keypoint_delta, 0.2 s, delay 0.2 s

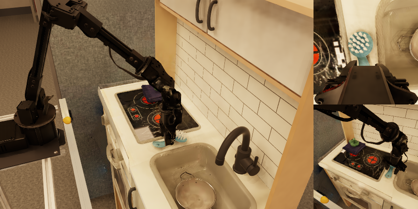R 25 495 583, 0 100 5, 25 4 -97, 33. Camera 592, 0 56 83, 100 0 0

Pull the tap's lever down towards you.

R501497434559484529515500539
